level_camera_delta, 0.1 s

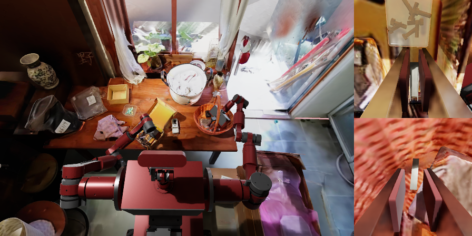R 265 1301 700, -55 74 -37, -50 6 86, 17. L -169 1287 607, 5 100 5, 80 -1 -61, 8. Camera 1350, 1 86 51, 100 -1 0

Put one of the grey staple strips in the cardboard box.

R493509495500500500498 L500504500500500500492
